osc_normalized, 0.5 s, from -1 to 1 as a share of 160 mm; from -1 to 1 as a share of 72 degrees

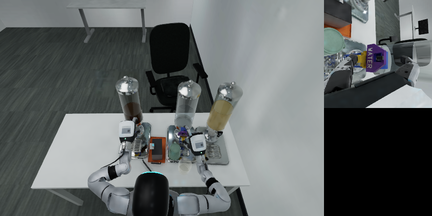R 397 -160 248, 74 48 -46, 53 -1 85, 88, tips 12 83 174, 11 192 177, -1 112 104, -22 117 102, -41 127 102. L 419 133 296, 66 -36 -66, 74 15 66, 61, tips 13 97 166, 19 179 178, 17 112 102, 38 117 97, 57 126 94. Camera -128 -36 1108, 65 2 -76, 4 -100 0

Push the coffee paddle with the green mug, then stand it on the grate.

[-0.253, -0.087, 0.093, -0.039, 0.015, 0.003, -1.00, 0.000, 0.000, 0.000, 0.000, 0.000, 0.000, 0.000, 0.000, 0.000, 0.000, 0.000, 0.000, 0.000, 0.000, 0.000, 0.000, 0.000, 0.000, 0.000, 0.000, 0.000, -0.38, 0.000, 0.000, 0.000, 0.000, 0.000, 0.000, 0.000, 0.000, 0.000, 0.000, 0.000, 0.000, 0.000, 0.000, 0.000]
